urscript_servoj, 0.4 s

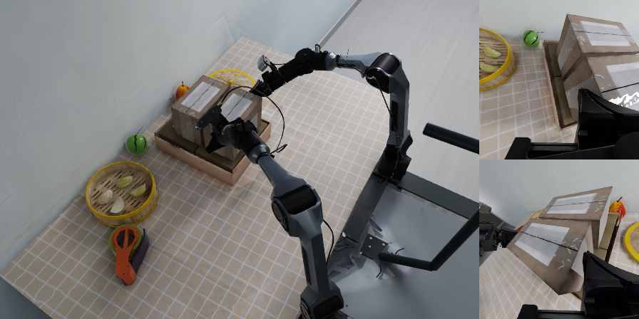R joints -4 109 -81 69 44 -67, 503 -197 187, 60 61 -52, 47 -80 -38, 0. L joints -30 116 -105 4 37 -24, 499 12 188, 62 -32 -71, -24 -95 22, 0. Camera 1 692 1140, 32 -53 -79, -85 -52 0
servoj([-0.0748, 1.9037, -1.4114, 1.2106, 0.7744, -1.1746]) # right
rq_move(255) # right
servoj([-0.5196, 2.0317, -1.8393, 0.0618, 0.6492, -0.4103]) # left
rq_move(255) # left

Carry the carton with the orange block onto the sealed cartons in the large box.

servoj([-0.0217, 1.9293, -1.3947, 1.2925, 0.7959, -1.2698]) # right
servoj([-0.5586, 2.0542, -1.8214, 0.0147, 0.5276, -0.3859]) # left
